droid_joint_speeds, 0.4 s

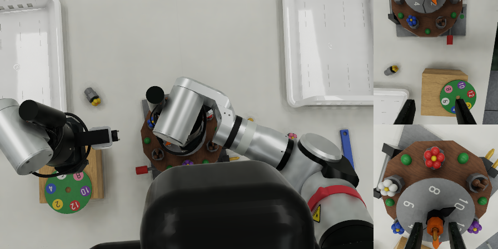R joints -59 -14 49 -80 -37 93 28, 313 13 131, -1 1 -100, -82 -57 0, 32. L joints -46 83 -47 -125 77 65 121, 275 236 235, 1 -21 -98, -100 -9 1, 49. Camera 134 10 1181, 18 -1 -98, -7 -100 0

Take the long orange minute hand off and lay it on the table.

[-0.06, -0.05, 0.03, -0.07, -0.08, 0.04, 0.05, 1.00, 0.00, 0.00, 0.00, 0.00, 0.00, 0.00, 0.00, 0.44]
